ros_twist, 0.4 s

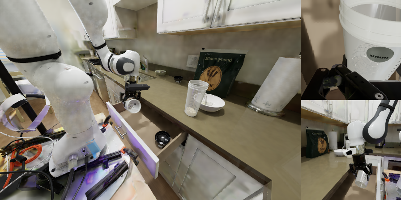R 285 107 479, -18 -1 -98, -97 16 18, 75. Camera 35 -418 855, 55 66 -51, 77 -64 0

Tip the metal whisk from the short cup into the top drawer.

twist: {linear: {x: -0.002, y: -0.025, z: -0.090}, angular: {x: 0.14, y: 0.21, z: -0.15}}
gripper: {position: 0.036}
